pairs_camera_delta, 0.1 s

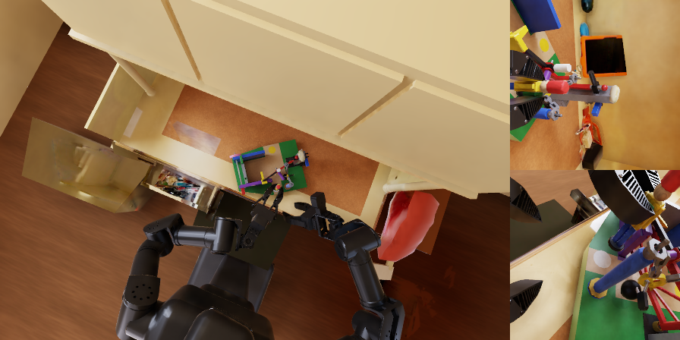R 145 168 1063, -63 -16 76, 75 -41 53, 69. L 88 73 984, 50 -79 35, 85 52 -6, 18. Camera 1126, 0 -12 -99

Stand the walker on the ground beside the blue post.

R: position x=+0 y=+0 z=+0 rotation rx=+0.1 ry=+0.1 rz=+0.0 grip=+1 | L: position x=+1 y=+1 z=+5 rotation rx=-0.2 ry=-0.1 rz=+0.0 grip=-18
